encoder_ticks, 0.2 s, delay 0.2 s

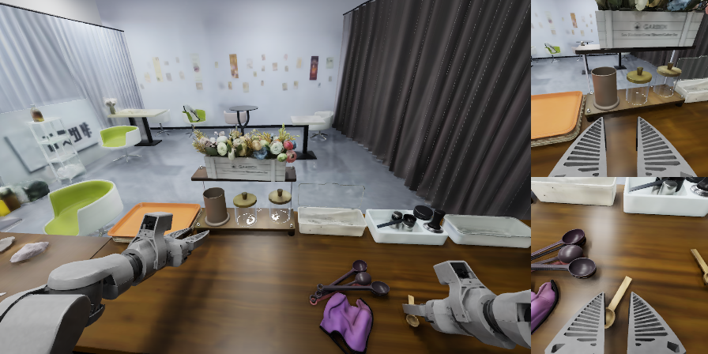R joints -100 -54 37 -138 95 -54 -40, 400 -366 26, 56 0 -83, -1 -100 0, 40. L joints 67 13 -16 -149 -11 68 -21, 558 240 160, 87 -23 -44, -26 -97 0, 52. Base. Camera 55 22 609, 89 1 -46, 0 -100 -2
913,1430,2474,476,3130,1428,1588,40,2814,2198,1862,358,1924,2817,1805,52,0,0,2048

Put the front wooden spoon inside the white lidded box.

917,1427,2464,481,3122,1433,1593,42,2814,2198,1862,358,1924,2817,1805,52,0,0,2048
